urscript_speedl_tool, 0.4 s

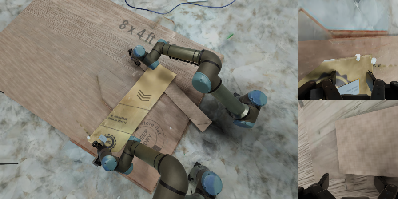R -134 1189 697, -23 91 34, 53 41 -75, 87. L -354 1181 8, -47 82 34, -66 -58 48, 61. Camera 1212, 0 96 28, 100 0 0

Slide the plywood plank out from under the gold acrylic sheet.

speedl(in_tool([0.054, -0.006, 0.002, -0.02, 0.04, 0.10]), a=5) # right
rq_move(1) # right
speedl(in_tool([0.000, 0.000, 0.000, 0.00, 0.00, 0.00]), a=5) # left
rq_move(76) # left
